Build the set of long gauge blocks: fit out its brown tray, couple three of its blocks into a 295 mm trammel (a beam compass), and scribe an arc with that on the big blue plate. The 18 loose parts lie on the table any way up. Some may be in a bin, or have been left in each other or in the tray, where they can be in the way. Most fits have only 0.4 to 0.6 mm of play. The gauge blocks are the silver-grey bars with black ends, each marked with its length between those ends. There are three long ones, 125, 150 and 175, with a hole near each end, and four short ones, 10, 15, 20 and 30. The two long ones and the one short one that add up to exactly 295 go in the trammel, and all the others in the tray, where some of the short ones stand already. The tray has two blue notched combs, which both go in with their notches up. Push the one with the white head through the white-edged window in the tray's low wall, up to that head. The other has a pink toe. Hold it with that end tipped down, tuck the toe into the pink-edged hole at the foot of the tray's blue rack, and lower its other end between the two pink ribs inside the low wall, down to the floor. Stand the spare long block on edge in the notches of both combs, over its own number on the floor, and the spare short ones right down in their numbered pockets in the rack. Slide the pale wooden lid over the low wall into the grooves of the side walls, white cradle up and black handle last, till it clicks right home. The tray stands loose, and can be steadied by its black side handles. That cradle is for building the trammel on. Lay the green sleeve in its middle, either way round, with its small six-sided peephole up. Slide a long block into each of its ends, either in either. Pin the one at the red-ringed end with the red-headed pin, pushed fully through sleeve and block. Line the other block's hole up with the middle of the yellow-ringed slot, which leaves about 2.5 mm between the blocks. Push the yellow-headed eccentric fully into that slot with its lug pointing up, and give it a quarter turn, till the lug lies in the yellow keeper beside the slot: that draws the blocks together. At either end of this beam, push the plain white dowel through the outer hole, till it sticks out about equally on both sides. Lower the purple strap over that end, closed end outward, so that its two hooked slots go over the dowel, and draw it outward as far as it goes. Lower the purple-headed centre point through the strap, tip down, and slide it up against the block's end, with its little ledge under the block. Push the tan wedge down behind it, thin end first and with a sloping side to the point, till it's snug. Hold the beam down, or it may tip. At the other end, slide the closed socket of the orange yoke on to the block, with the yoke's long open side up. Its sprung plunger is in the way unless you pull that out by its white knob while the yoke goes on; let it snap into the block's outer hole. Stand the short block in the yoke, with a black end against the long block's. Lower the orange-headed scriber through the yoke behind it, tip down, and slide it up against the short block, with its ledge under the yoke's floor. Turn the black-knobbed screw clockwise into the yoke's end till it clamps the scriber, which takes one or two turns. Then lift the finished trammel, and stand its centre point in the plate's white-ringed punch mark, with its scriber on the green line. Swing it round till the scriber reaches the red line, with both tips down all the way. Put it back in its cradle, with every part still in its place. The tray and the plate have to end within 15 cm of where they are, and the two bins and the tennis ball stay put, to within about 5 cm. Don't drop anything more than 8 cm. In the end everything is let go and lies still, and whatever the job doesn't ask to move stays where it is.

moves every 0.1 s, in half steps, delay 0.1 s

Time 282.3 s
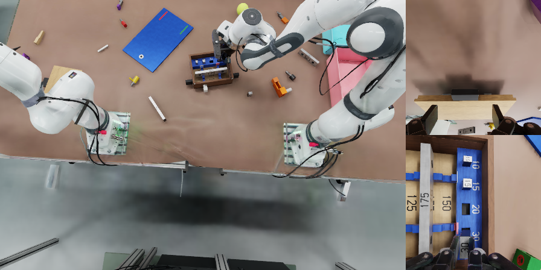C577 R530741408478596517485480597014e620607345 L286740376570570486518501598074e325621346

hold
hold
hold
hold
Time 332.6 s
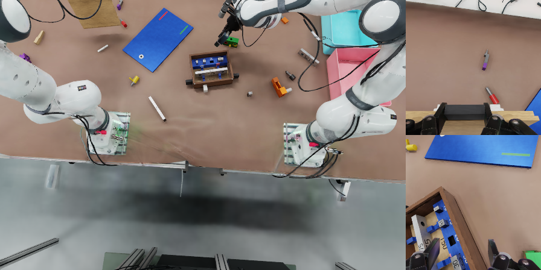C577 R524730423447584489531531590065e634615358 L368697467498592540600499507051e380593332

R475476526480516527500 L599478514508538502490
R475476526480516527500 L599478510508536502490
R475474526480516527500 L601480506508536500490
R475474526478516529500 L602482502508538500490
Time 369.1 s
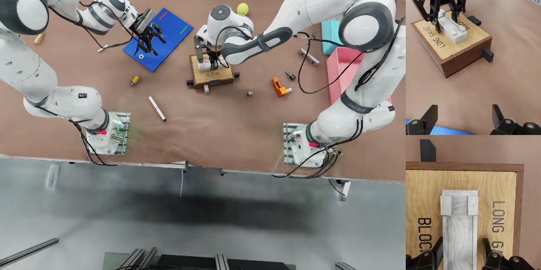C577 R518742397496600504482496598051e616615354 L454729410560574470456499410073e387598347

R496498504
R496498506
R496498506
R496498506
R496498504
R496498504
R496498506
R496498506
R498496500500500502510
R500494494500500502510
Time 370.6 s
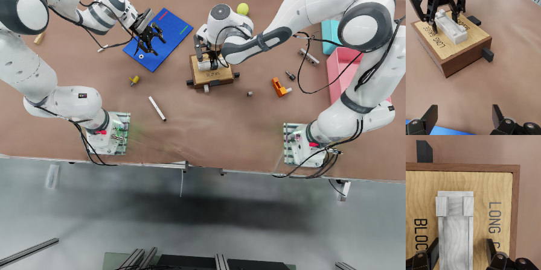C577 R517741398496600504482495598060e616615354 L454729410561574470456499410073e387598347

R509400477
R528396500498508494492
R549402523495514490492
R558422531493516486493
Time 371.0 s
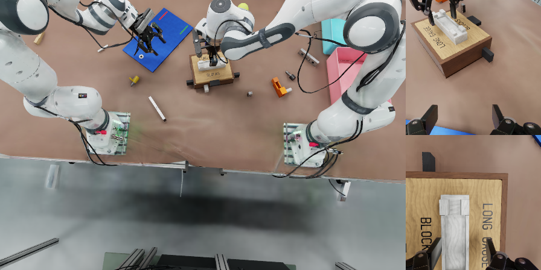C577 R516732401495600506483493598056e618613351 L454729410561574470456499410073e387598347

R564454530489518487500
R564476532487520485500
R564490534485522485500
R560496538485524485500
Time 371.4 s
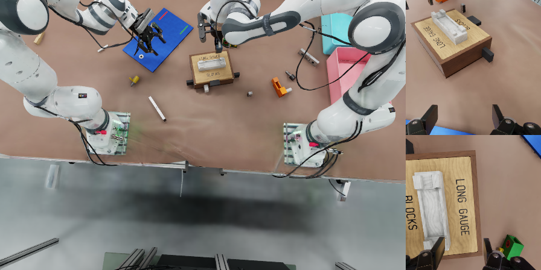C577 R525724412503600506491494599053e620611350 L454729410561574470456499410073e387598347

R552500539485524485500
R546502539485526487500
R540504540485526487500
R538504540487526485500
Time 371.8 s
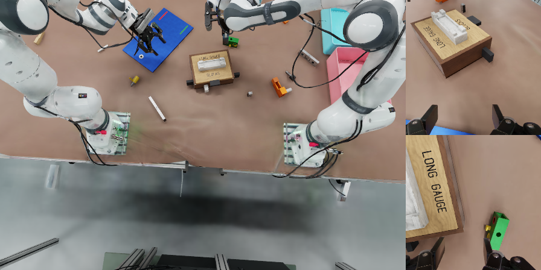C577 R536724424511599503502497600053e620614354 L454729410561574470456499410073e387598347

R536504538489526485500
R532518536491526487500
R528532532491524487500
R524538527493520488500
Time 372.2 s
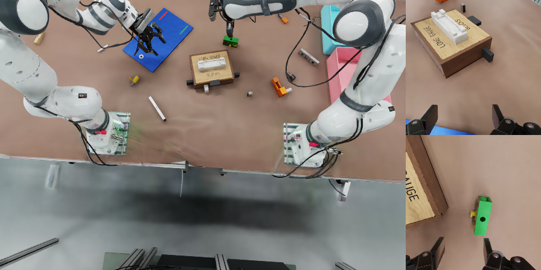C577 R544726435518598499513499599053e618620359 L454729410561574470456499410073e387598347

R515544517495516490500
R506542508496512492500
R502534498496510492500
R500524492496508492500
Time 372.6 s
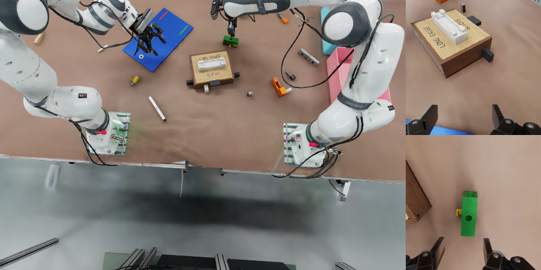C577 R548734441521598496520500598053e616627364 L454729410561574470456499410073e387598347

R499514488498508494500
R497508486498508496500
R499506484498506496500
R499504484498506496500
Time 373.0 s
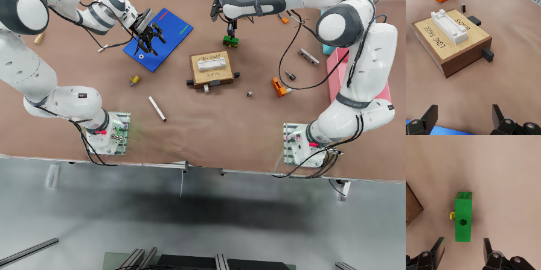C577 R549738443523597495522500598053e614631366 L454729410561574470456499410073e387598347

R497506486498506496500
R497506484498506496500
R495502482498506496500
R493496480
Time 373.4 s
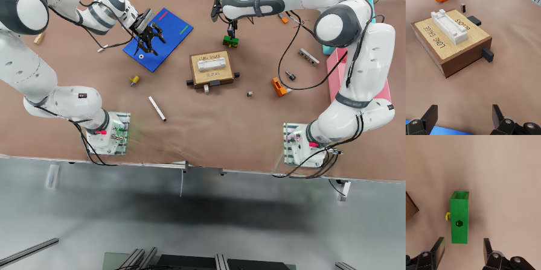C577 R550741444524597495523500597053e614632366 L454729410561574470456499410073e387598347

R493492478
R493488478
R495488476
R495488476
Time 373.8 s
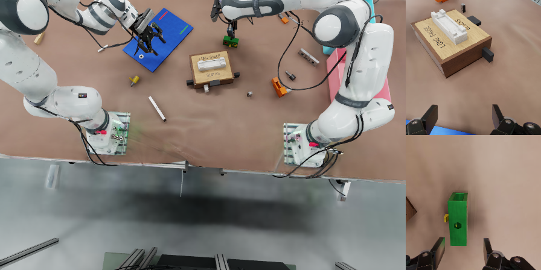C577 R550741444524597495524500597053e613633367 L454729410561574470456499410073e387598347

R495490478
R495490482
R497490488
R502492494
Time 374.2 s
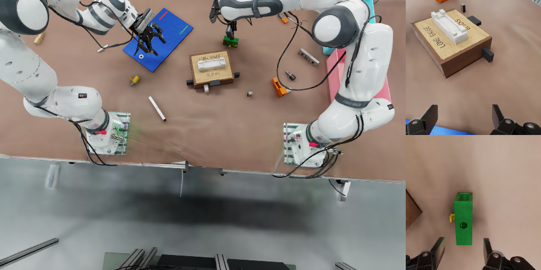C577 R549741442525597494525500597053e613633366 L454729410561574470456499410073e387598347

R504494498
R504496498
R504498498
R504500498
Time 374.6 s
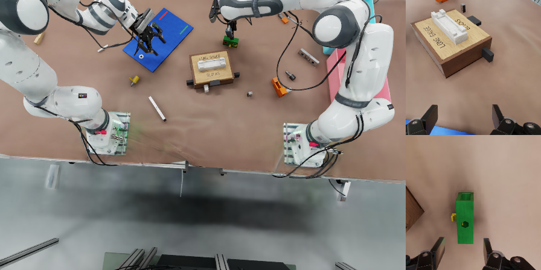C577 R548740442525597494525500597053e613633366 L454729410561574470456499410073e387598347

R504502496
R504502496
R502502496
R502502494
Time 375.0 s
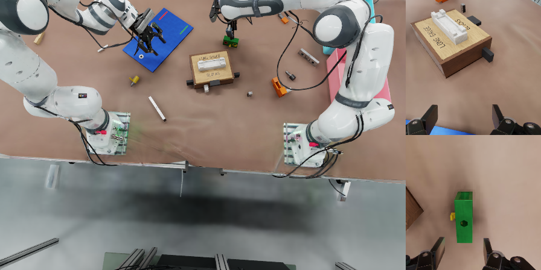C577 R549740442525597494525500597053e613632366 L454729410561574470456499410073e387598347

R500502496
hold
hold
hold
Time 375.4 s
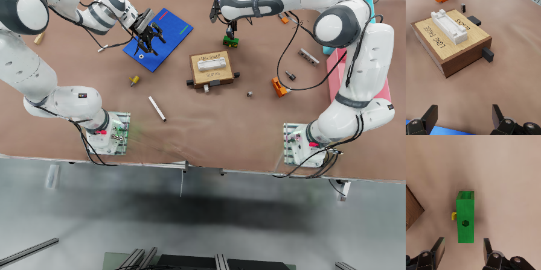C577 R549740441525597493525500597053e613632366 L454729410561574470456499410073e387598347

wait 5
R506524498
R510540495
R512546493
R514548497
R512546501
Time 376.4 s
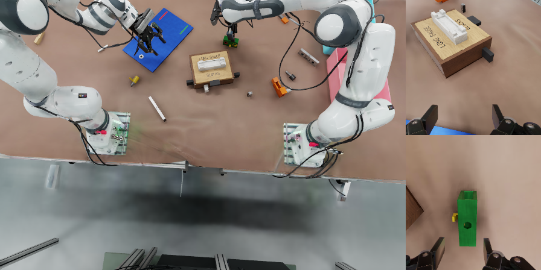C577 R550744440524597493525501597053e614632367 L454729410561574470456499410073e387598347

R508542504
R506538506
R502530508
R500528508
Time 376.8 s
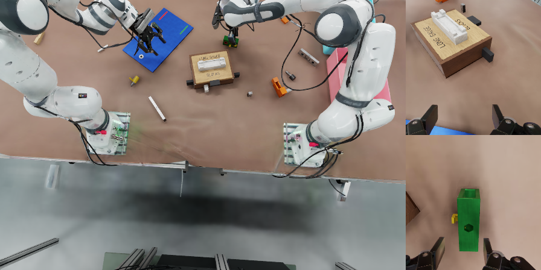C577 R552748439524597492524502597053e615632367 L454729410561574470456499410073e387598347

R501528510
R503530510
R503534512
R503532512
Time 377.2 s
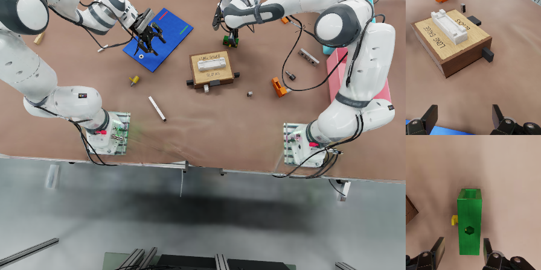C577 R552750438524597492524502597053e615633367 L454729410561574470456499410073e387598347

R501526512
R499520512
R499516514
R499514514
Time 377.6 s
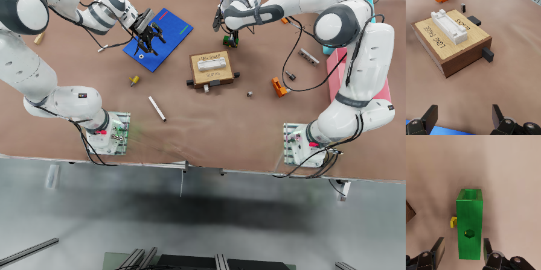C577 R553752438524597492525502597053e615634368 L454729410561574470456499410073e387598347

R499512512
R497510510
R496506508
R494500508
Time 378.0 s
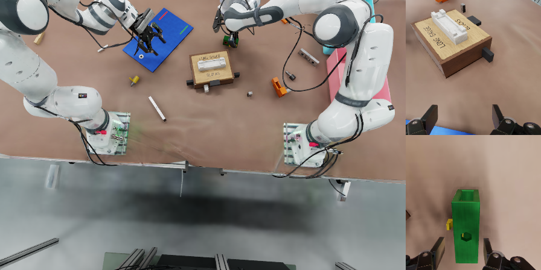C577 R553754439525597493525501597053e615634368 L454729410561574470456499410073e387598347

R494498506
R496496504
hold
hold
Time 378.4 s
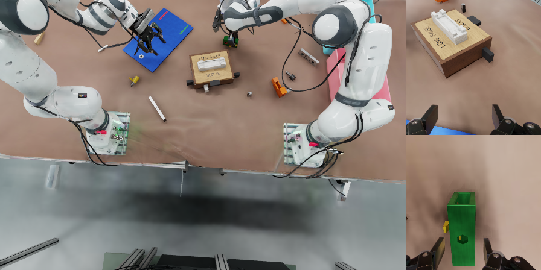C577 R553754440524597494525500597053e614635368 L454729410561574470456499410073e387598347

hold
R502500498
R504500498
R504500498
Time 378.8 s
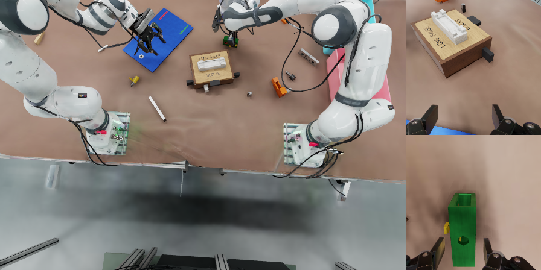C577 R552754440524597494525500597053e614635368 L454729410561574470456499410073e387598347

hold
hold
R500498500500498500460
R500498500500498500460
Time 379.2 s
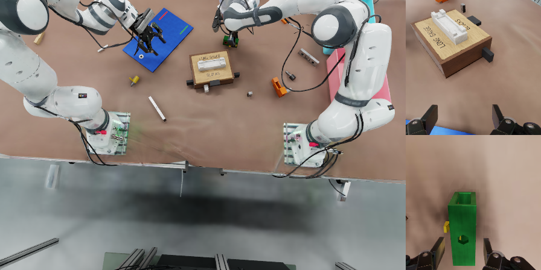C577 R553754440525597494525500597052e614635368 L454729410561574470456499410073e387598347

R500498500500498500460
R500498500500498500464
R500498500500498500472
R500498500500498500472
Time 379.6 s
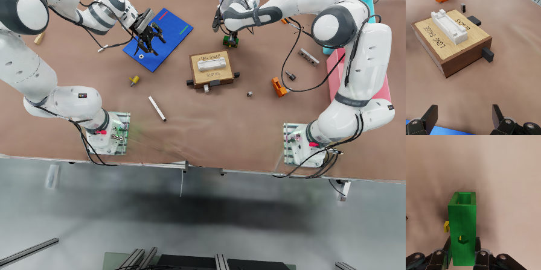C577 R553754440525597494525500597028e614635368 L454729410561574470456499410073e387598347

R500498500500498500472
hold
hold
hold
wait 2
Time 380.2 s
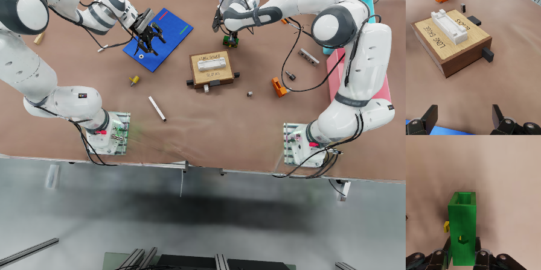C577 R553754440525597494524500597028e614635368 L454729410561574470456499410073e387598347

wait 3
R500474498
R500448498
R496408492
R493374484498498502490
R486350473498496502490
R484340461494494504490
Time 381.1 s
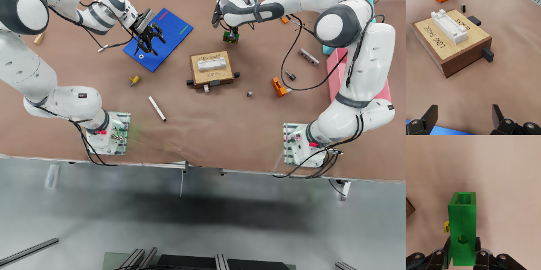C577 R552744441526596496523498597028e614631366 L454729410561574470456499410073e387598347

R479350445492492504490
R474364437492490504490
R465408424490486505490
R459444412490484505490
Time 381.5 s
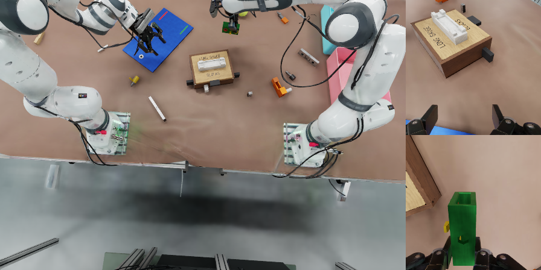C577 R548721436527596497517499599028e615622359 L454729410561574470456499410073e387598347

R461476412490484503490
R458494406490482503490
R458500404490480503490
R456500400490478503490
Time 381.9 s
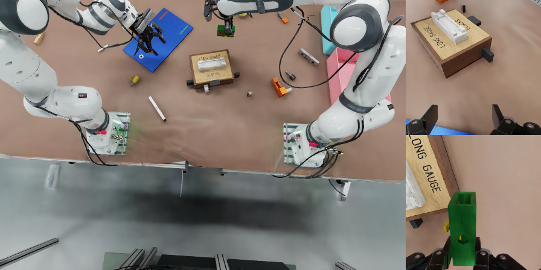C577 R540716425527596497507501600028e614618355 L454729410561574470456499410073e387598347

R471496424492486502490
R471494424492486502490
R469494422492484502490
R463496412490482503490
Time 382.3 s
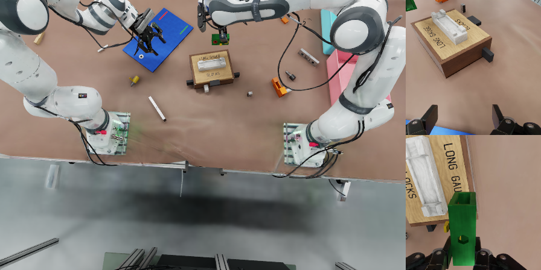C577 R533716415528596497497504600028e612617353 L454729410561574470456499410073e387598347

R460508406490480503490
R465516412490482503490
R471522424492486502490
R478522437492490502490
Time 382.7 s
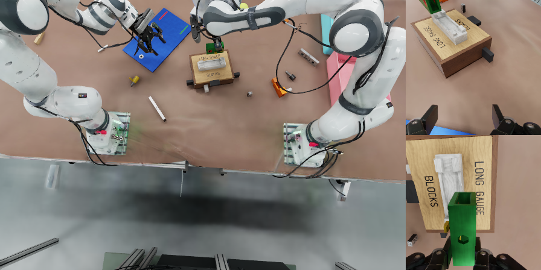C577 R527718404528596498486507599028e609617351 L454729410561574470456499410073e387598347

R488516459494494504490
R492520474494498506490
R497526484496500506490
R499528488496500506490
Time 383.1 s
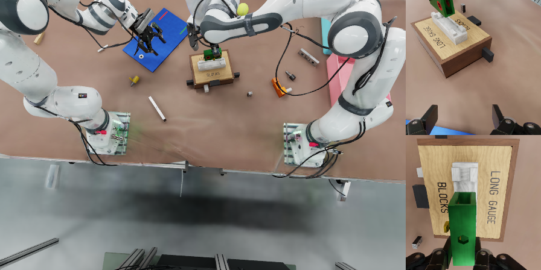C577 R524720399529596498482508598028e608617350 L454729410561574470456499410073e387598347

R499530490496502504490
R500532492496502504490
R500532494496502504490
R498532494
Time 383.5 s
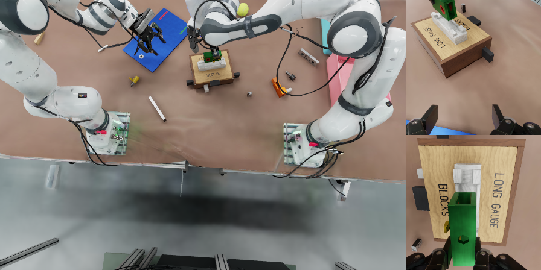C577 R524723398529596497481509598028e608617350 L454729410561574470456499410073e387598347

R498528494
R498522496
R498516498
R498512498
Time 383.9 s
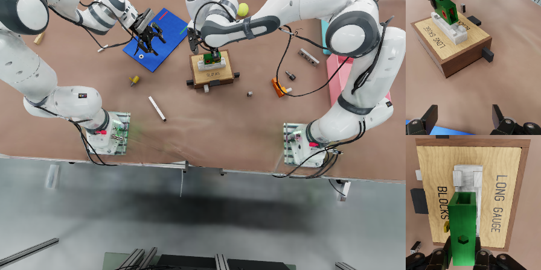C577 R524726397529596496481510598028e607618351 L454729410561574470456499410073e387598347

R498510498
R498508498
R498510498
R500508498
